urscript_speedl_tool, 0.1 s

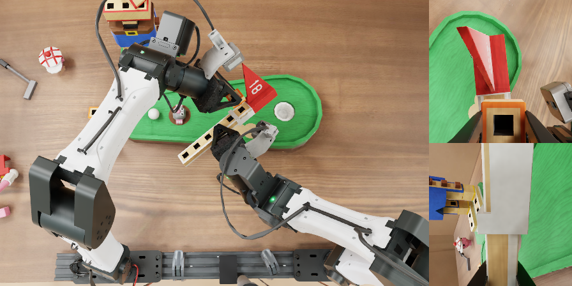R 6 776 258, -36 45 81, 42 86 -29, 16. L 32 705 311, 76 65 0, 39 -45 -80, 31. Camera 907, -1 96 28, 100 1 0

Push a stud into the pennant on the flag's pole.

speedl(in_tool([0.001, -0.019, -0.007, 0.02, 0.15, -0.07]), a=5) # right
rq_move(255) # right
speedl(in_tool([0.000, 0.000, 0.000, 0.00, 0.00, 0.00]), a=5) # left
rq_move(206) # left
